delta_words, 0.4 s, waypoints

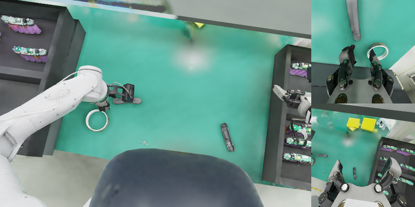R 402 699 214, -9 59 80, 100 4 9, 121. L -193 994 227, 6 100 0, -3 0 -100, 39. Camera 1068, 0 98 22, 100 0 0

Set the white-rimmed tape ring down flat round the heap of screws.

R right 0 tipaway 0 L left 53 down 26 near 19 tipaway 0 open 1
